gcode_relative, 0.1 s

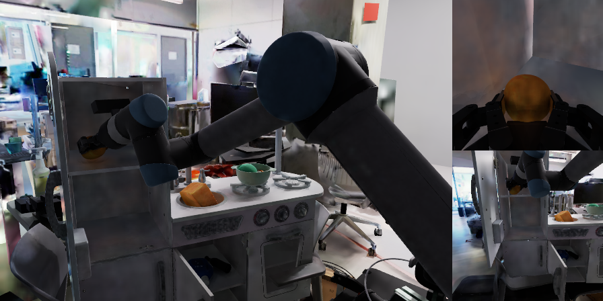R 884 268 460, 91 10 -41, 11 -99 0, 51. Camera -11 604 642, 72 -66 -21, -68 -74 0

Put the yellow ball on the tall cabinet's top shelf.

G91 G1 X0.0 Y0.0 Z0.0 A0.0 B0.0 C0.0 S83.3
